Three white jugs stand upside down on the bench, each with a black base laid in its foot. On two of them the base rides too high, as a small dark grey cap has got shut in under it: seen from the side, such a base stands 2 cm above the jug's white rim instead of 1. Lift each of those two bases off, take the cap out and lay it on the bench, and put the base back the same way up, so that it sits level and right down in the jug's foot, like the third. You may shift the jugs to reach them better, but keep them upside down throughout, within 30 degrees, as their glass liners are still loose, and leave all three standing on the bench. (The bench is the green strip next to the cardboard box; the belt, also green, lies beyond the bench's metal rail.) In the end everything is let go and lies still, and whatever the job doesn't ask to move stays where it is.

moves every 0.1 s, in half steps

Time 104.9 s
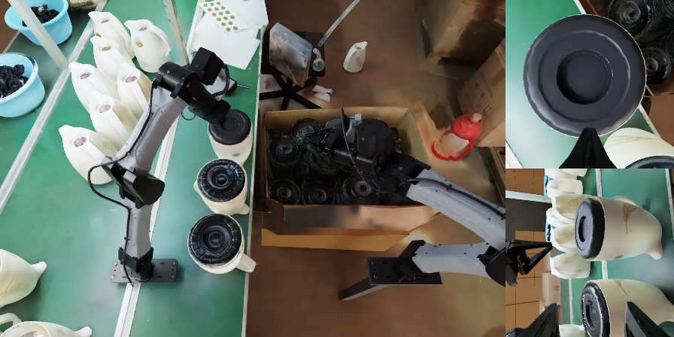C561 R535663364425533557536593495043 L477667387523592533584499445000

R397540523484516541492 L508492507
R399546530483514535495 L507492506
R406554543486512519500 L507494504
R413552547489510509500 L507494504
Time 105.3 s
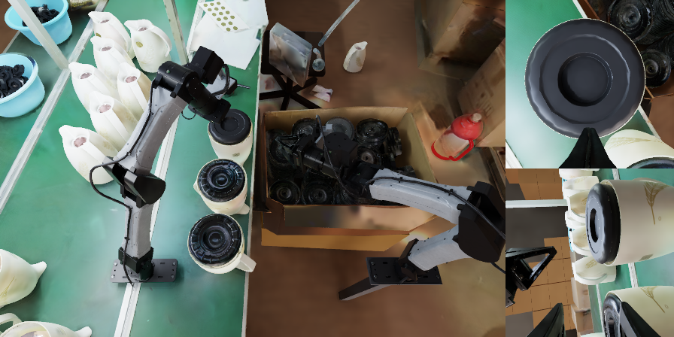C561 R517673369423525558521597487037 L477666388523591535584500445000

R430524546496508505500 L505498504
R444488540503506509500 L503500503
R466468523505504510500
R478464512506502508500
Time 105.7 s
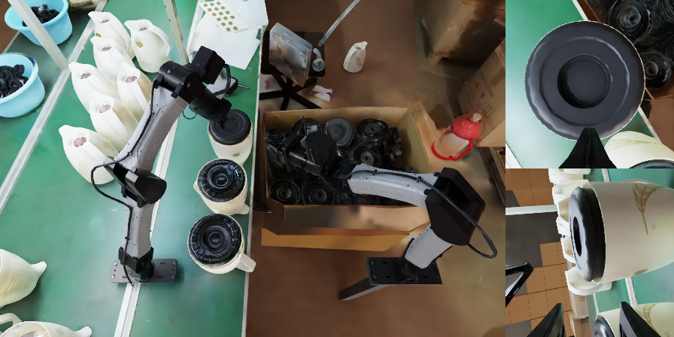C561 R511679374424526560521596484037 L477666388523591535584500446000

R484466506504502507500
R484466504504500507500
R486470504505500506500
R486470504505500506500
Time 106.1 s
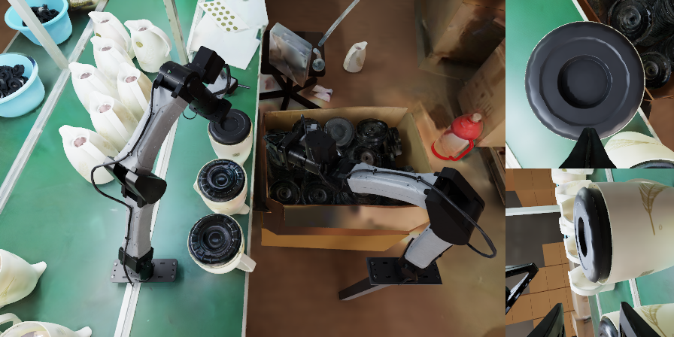C561 R510677374424525560519597484037 L477666388523591535584500446000

R489476501
R494488500
R498496501
hold
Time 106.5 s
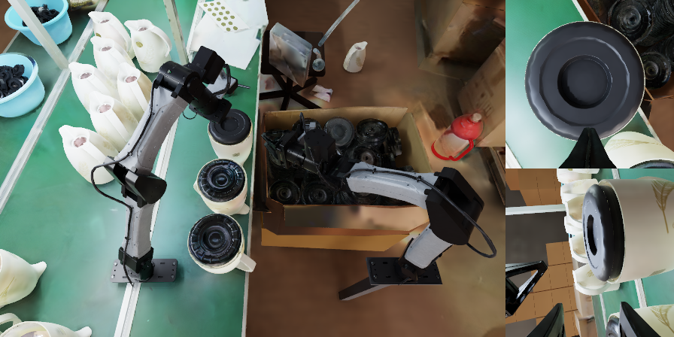C561 R509675374424523560518597486037 L477666388523591535584500446000

hold
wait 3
R489502507 L497508511501498498500
R479506515 L493516523502494499500
R468512524 L482536539500490500500
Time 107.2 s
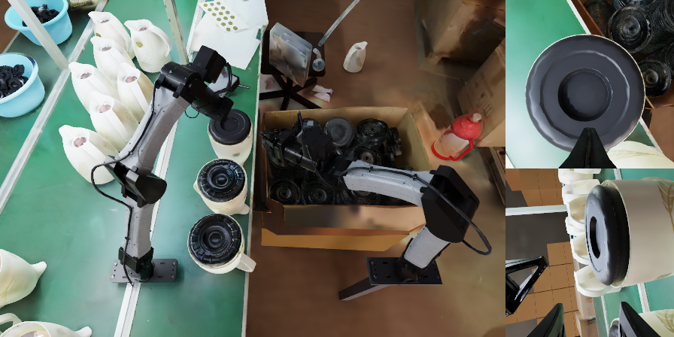C561 R506675376424523560518597486037 L479667391524589538584500446000

R462516528 L471550550498486501500
R473512521 L467540540498488501500
R471510521 L463546541495486503500
R470508522 L468552538495488503500
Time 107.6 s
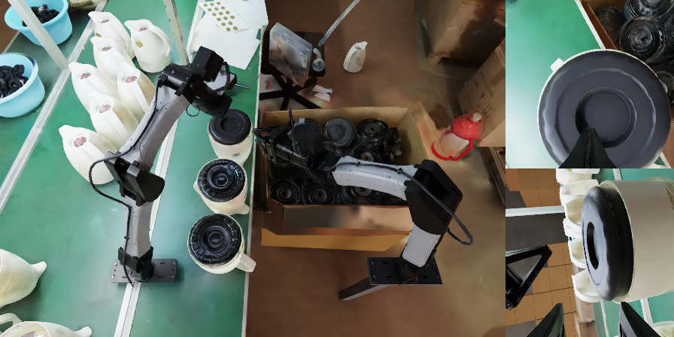C561 R501677381424523560518597486037 L477671399524588542587500450000

R473508519 L472548531495490503500
R479514515 L473554521493492504500
R481514513 L477550514493492504500
R487510509 L477542506493494504500
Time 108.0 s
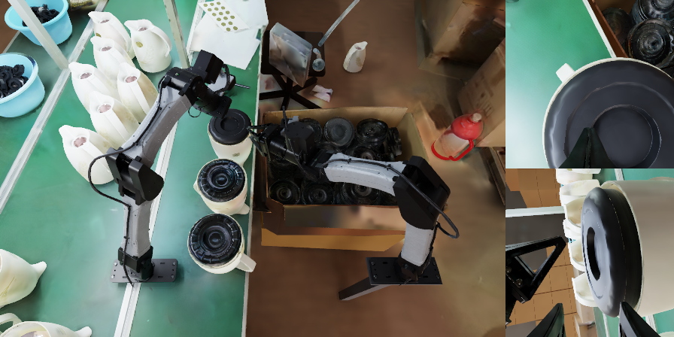C561 R497679384424523560518597486037 L476678403523588542588500452000

R490512505 L476534503495494503500
R493510504 L477532501495496503500
R490510505 L475526499495496503500
R493510504 L478512498
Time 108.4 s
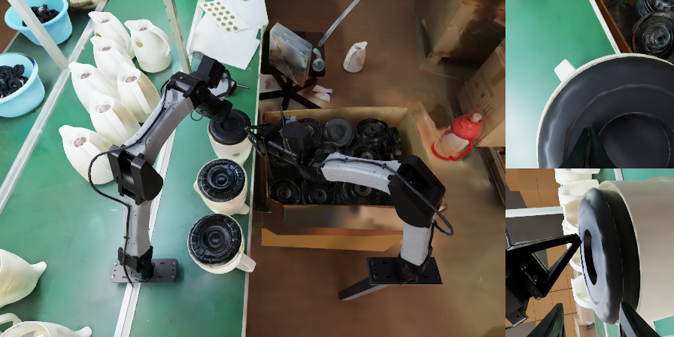C561 R496680385424523560518597486037 L476683404521589540588500453000

R496508501 L478508496
R498504499 L476508495
L478510491
L478512491
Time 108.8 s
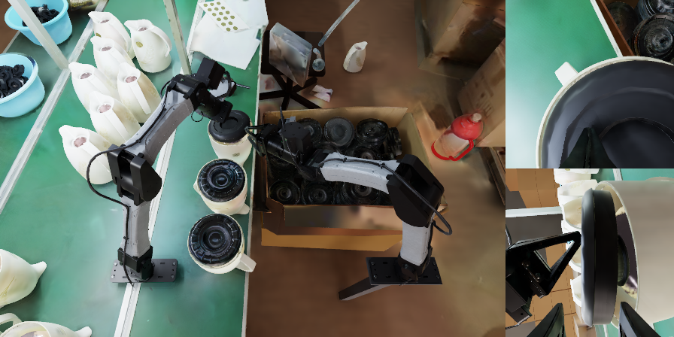C561 R496681385424523560518597486037 L476685404522588541588500453000

L478512491
L478512491
L478512491495498503500
L478512491495498503500
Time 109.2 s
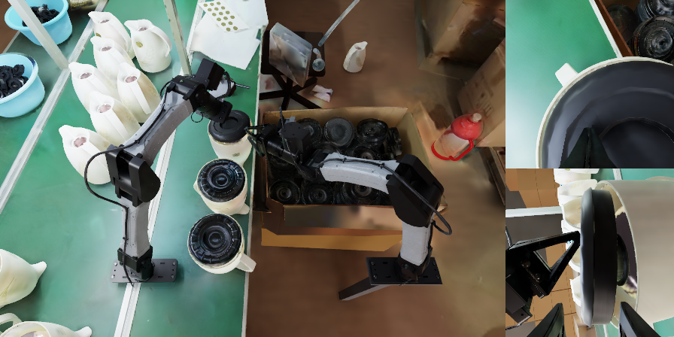C561 R496681385424523560518597486037 L476685404522588542588500453000

L478512491495498503500
L481512492495498503500
L490512493
L497512495
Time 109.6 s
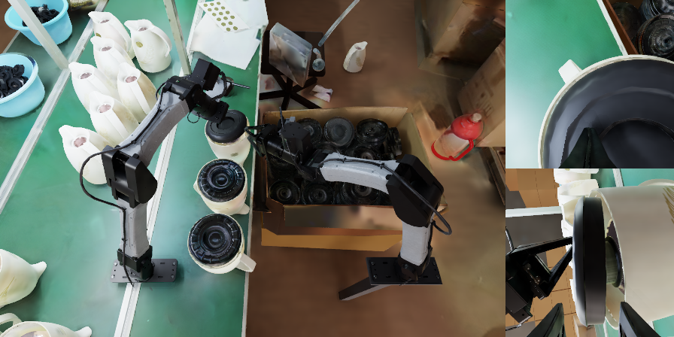C561 R496681385424523560518597486037 L473684404521588542589500455000

L501510496
L501512496
R494502498 L501510496
R489502497 L501510496
R489502497 L501510496
R487500502 L502510499
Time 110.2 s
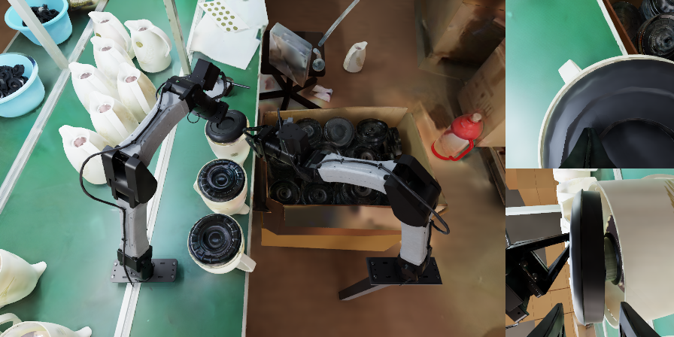C561 R494681384423523560518597486037 L473684404521588542589500455000

R488500507 L501510496
R490500505 L501510496
R490502505 L501510496
R489502509 L501510496
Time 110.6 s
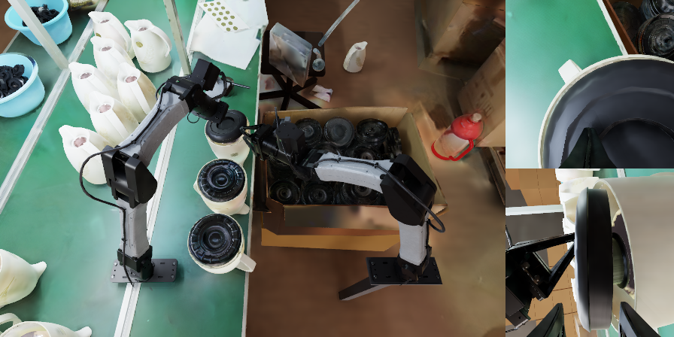C561 R492681385423522560517598487037 L473684404521588542589500455000

R491504510 L501510496
R491506510 L501510496
R491508510498502499500 L501510498
R493506508 L501510498
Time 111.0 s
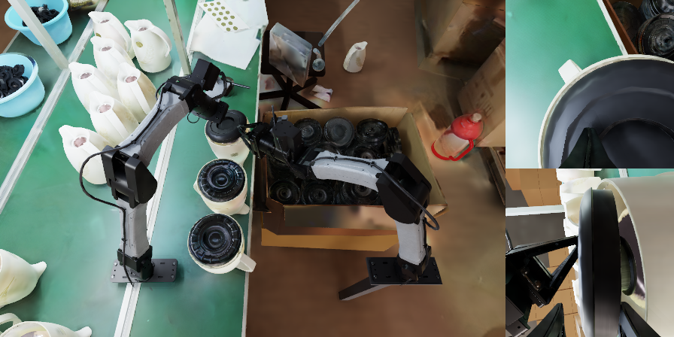C561 R490681387423522560517598486037 L473684404521588542589500455000

R491506508 L501510498
R489502509 L501510498
R489500509 L501510498
R491504510500500500500 L501510498
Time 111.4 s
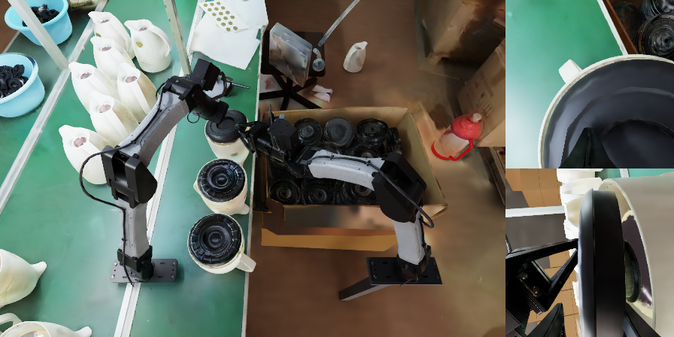C561 R488681388423521561516598486037 L473684404521588542589500455000

R491504510 L503510497
R491504510 L503510497
R496502507 L503510497
L503510497
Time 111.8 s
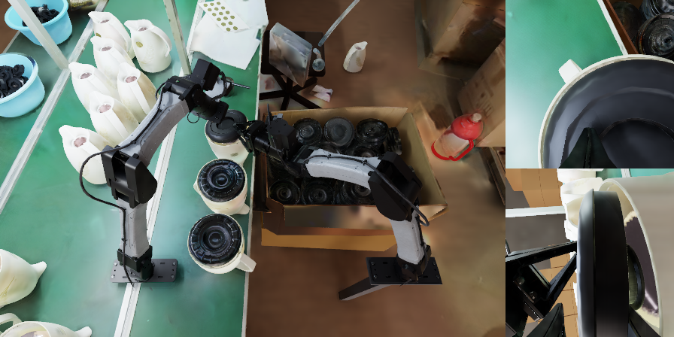C561 R486681389423521561516598487037 L473684404521588542589500455000

L503510497
L503510497
L502510499
L503510497
L503510497
L503510497
R502502501501500498492 L503510497
R500502500501500498492 L503510497
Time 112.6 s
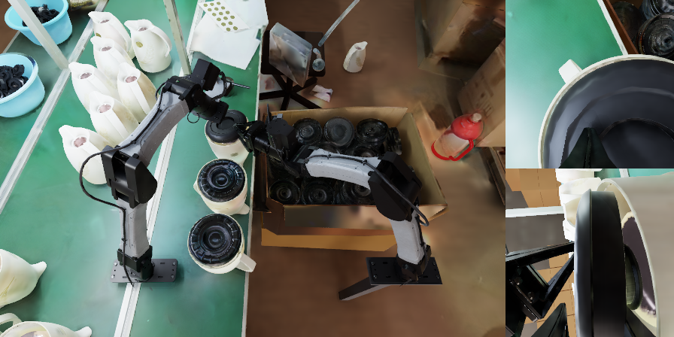C561 R486682389423522561517598486032 L473684404521588542589500455000

R501498502500500500484 L503510497
R502494501502500501484 L503510497
R500490500501500502485 L503510497
R500490500501500502492 L503510497
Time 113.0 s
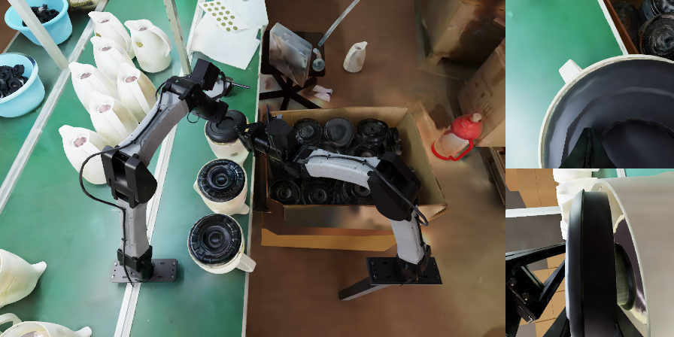C561 R486683389424523560517597486024 L473684404521588542589500455000

R500490500501500502492 L503510497
R502490501502500501492 L500494500
R500490500 L498480501
R502478501 L489448509500500500514
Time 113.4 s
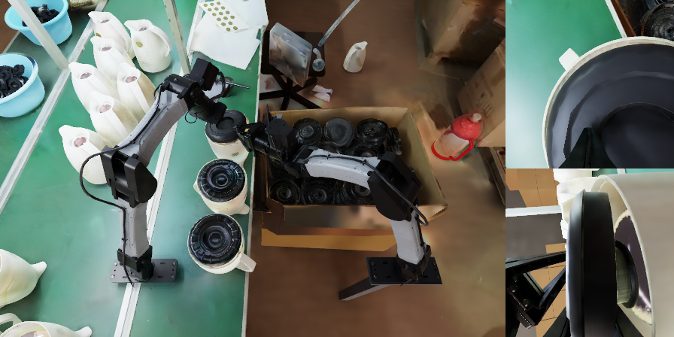C561 R486683389424523560517597486024 L470684401518591537590500456002

R502464501 L490418526507500496507
R503434497499500498490 L480388538524494488513
R506406495 L469372541536488484509
R533388472499498498490 L485404516526494489520
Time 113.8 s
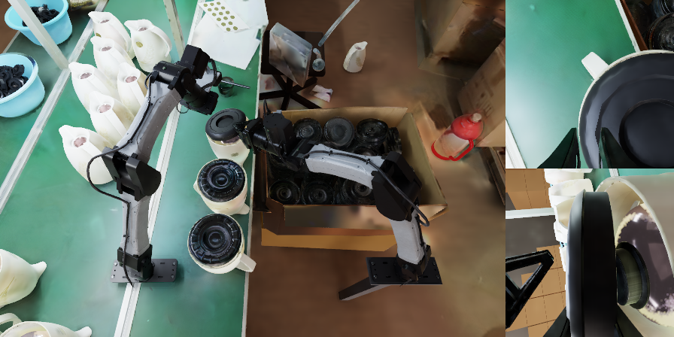C561 R487680390426530560523595481024 L465675405517590540592500460020

R561374451498498499490 L504418495519502491514
R583376431498498499490 L527438479514508494517
R597400419497498497490 L537452475510510495511
R605450415491498489490 L545458468509512497515
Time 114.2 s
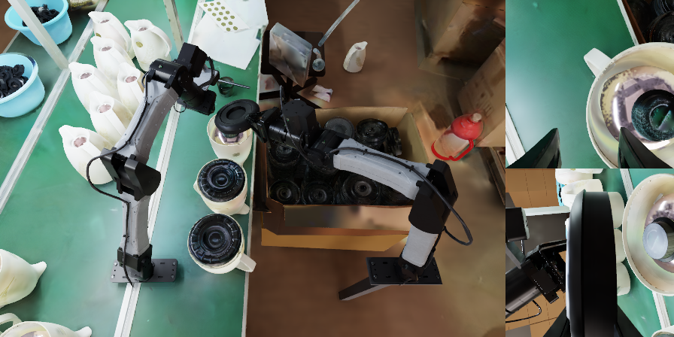C561 R499659380426531559524595481023 L465674403517591538591500459043

R603482414486498483490 L550460465507514496511
R592492423486498483490 L548464464507514496516
R582488429489498486490 L544466463507512496511
R563492442492498491490 L544470463506512495515
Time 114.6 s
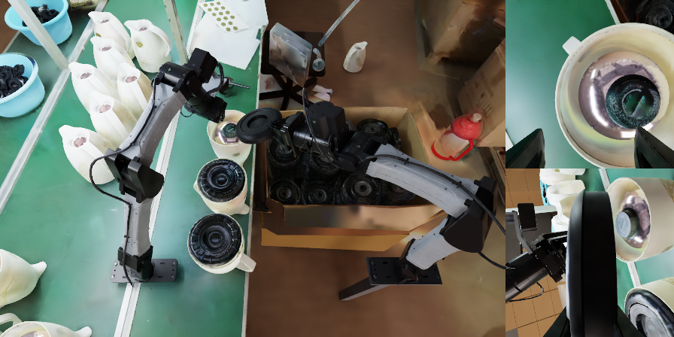C561 R514654369428540557531592475023 L471676397517593533589500453063

R549502454492498491490 L544468463506512495511
R528516469494498492490 L542466465506512495514
R516524480493498494490 L541468466506512495509
R511528483493498494490 L532466476508508494500
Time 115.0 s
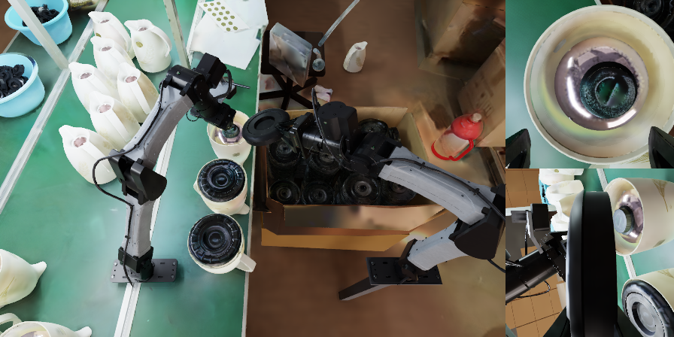C561 R517652366429541557532591475023 L475678392517594529586500449079

R509526484493498494490 L525464487511506493500
R509526484495498494490 L517460493511504493500
R509524484495498494490 L518454495513504491500
R507518485 L518454497513504491500
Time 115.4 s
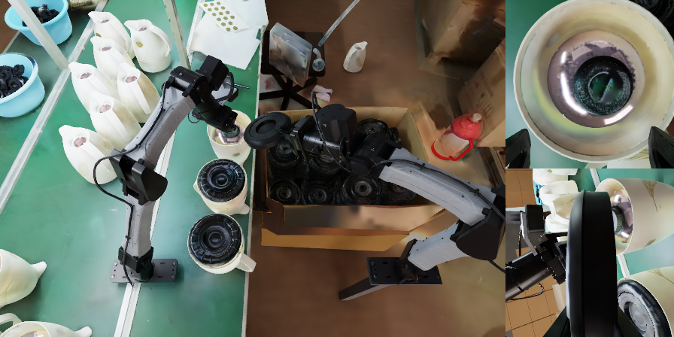C561 R518655365430544556534590473023 L475679391516595527586500448079

R503506490 L520452498514504489500
R500502494 L517452499513502491500
R501502496 L512460502511502491500
R499504498 L506474500508500494500
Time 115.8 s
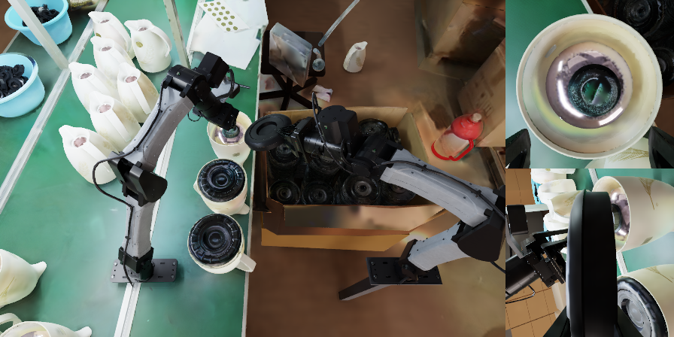C561 R519655364430544556535590473023 L477673391520592532585500447079

L502492501
L500504500
L500512500
L500514500
L500514500
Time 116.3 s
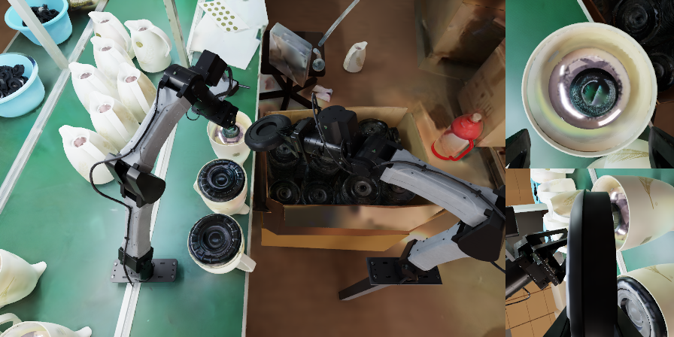C561 R519655364430544556535590473024 L477672391521592534585500447079

L500514500
L500510500
L500506500
L500504500
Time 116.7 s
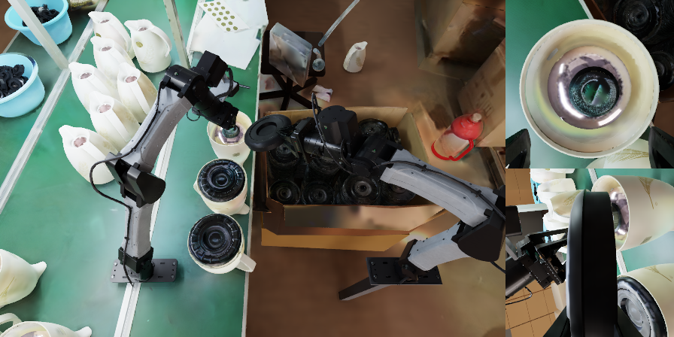C561 R519655364430544556535590473024 L477673391521592533585500447079

L500504500
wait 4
L505512506
L508524509498500501500
L513542512495502503492
L520556518494502505492
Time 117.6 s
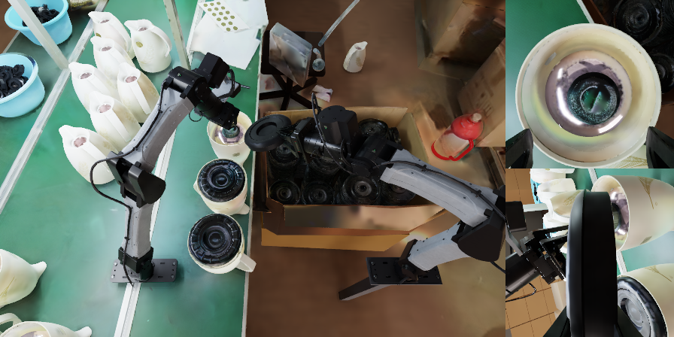C561 R519655364430544556535590473024 L479675393521592534585500447074

L520570518492502506492
L516578515489502507500
L510574509490502505500
L507566506493500504500
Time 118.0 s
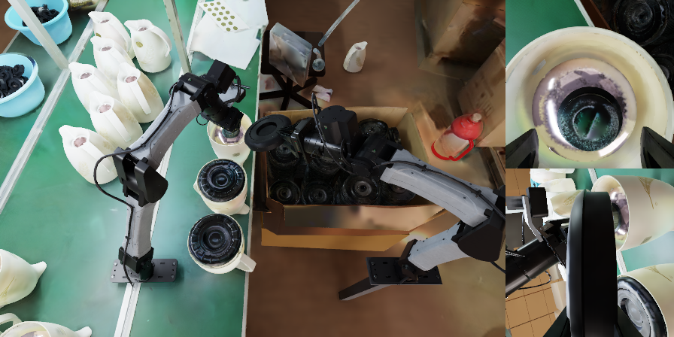C561 R519655364430544556535590473024 L481684395520593532584500446068

L501556502494500505500
L498544499
L499524498
L497506495
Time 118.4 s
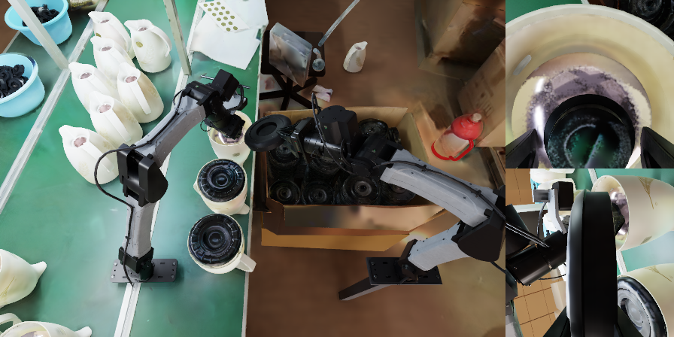C561 R519655364430544556535590473024 L482693395518594529584500446068

L499490498
L499488498
L499488498
L499488498
L499488498
L499490498
L498490499
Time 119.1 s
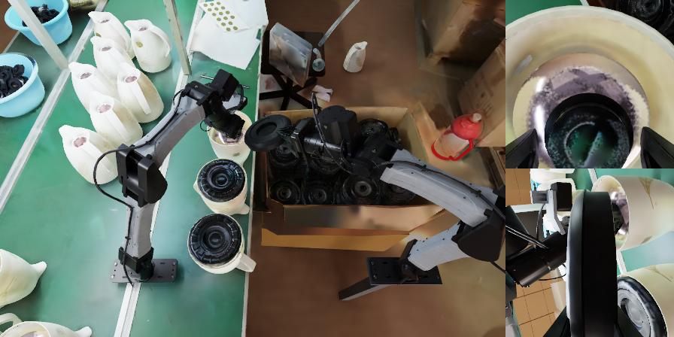C561 R519655364430544556535590473024 L482692395519594530584500446068

L500494500
hold
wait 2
L500500500500500500492
L500500500500500500492
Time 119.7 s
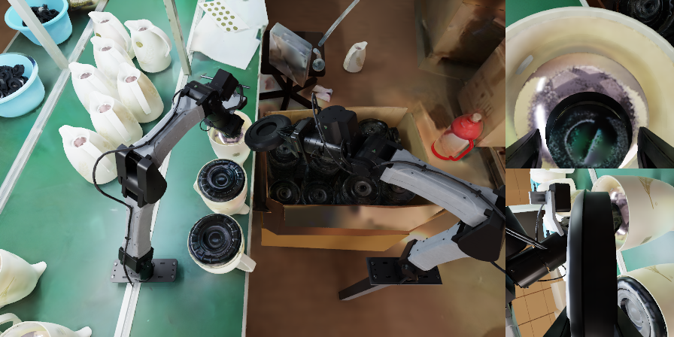C561 R519655364430544556535590473024 L482691395519594530584500446063

L500500500500500500484
L500500500500500500484
L500500500500500500484
L500500500500500500484
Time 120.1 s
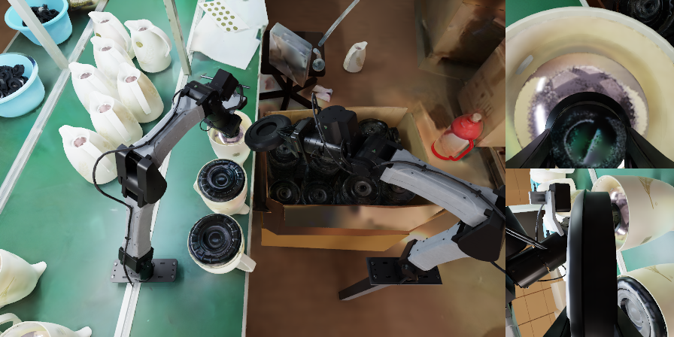C561 R519655364430544556535590473024 L482691395519594530584500446047

L500500500500500500484
L500500500500500500492
L500500500500500500492
L499484502502500499492
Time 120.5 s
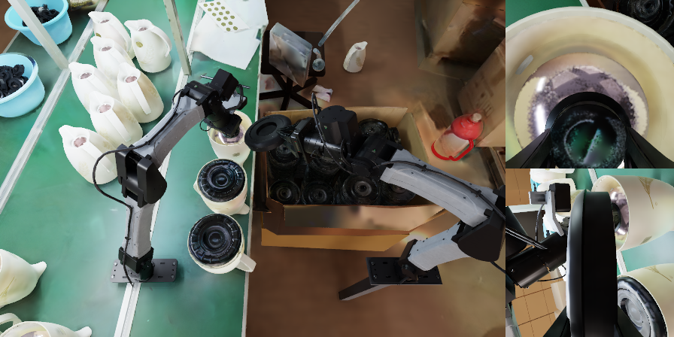C561 R519655364430544556535590473024 L481691395519594530584500446047

L499470502
L499436502508500494490
L503408511513500491490
L462420514511492493490
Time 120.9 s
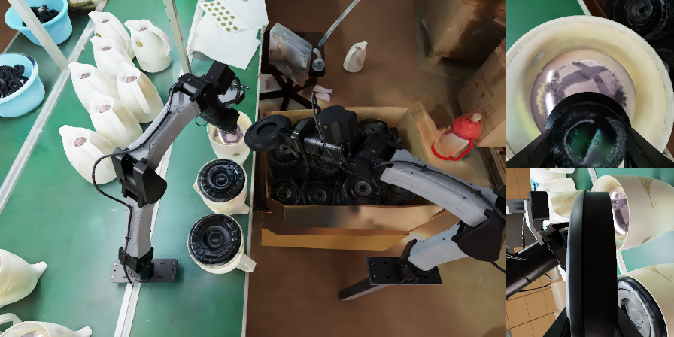C561 R519655364430544556535590473024 L480680393521592533584500446047

L426442524508482494490
L387484521498474499490
L361496519495468503490
L355500509495466503490
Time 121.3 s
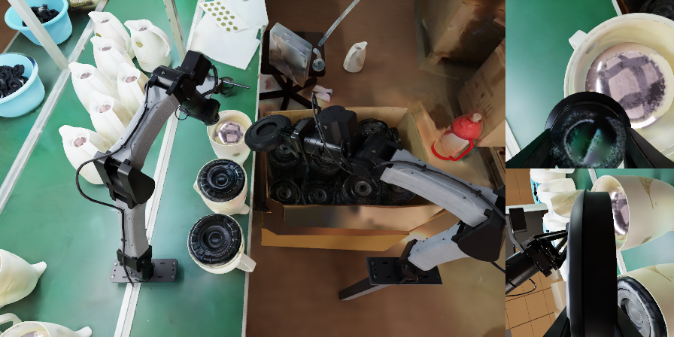C561 R519655364430544556535590473024 L464675396516592536591500458047

L360502500495466503490
L362508494495466503490
L363510490496466501490
R491500508 L393552493496474501490
